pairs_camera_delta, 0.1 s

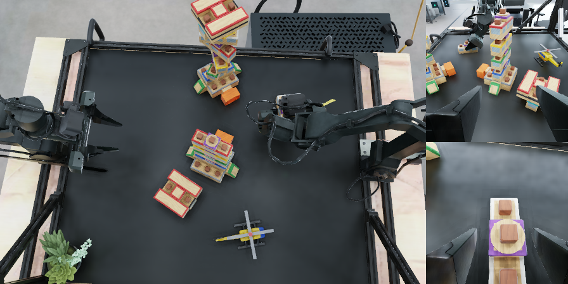R 215 -96 991, -7 -48 88, 99 -10 3, 57. L -233 -12 794, 94 15 30, -6 96 -29, 56. Camera 959, 0 -28 -96

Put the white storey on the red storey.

R: position x=+0 y=+2 z=+5 rotation rx=-0.1 ry=+0.1 rz=-0.2 grip=+1 | L: position x=+0 y=+0 z=+0 rotation rx=+0.0 ry=-0.1 rz=+0.0 grip=+1
